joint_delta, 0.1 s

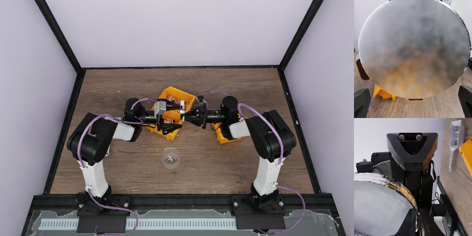R joints 20 108 43 66 -70 91, 313 -19 182, 0 100 -1, -2 -1 -100, 4. L joints -24 109 44 66 65 -2, 314 3 185, 2 -100 -1, -100 -2 2, 87. Camera -167 4 965, 52 1 -86, -1 -100 -1

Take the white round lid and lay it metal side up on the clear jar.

R500500500500500500496 L498506506507500493501
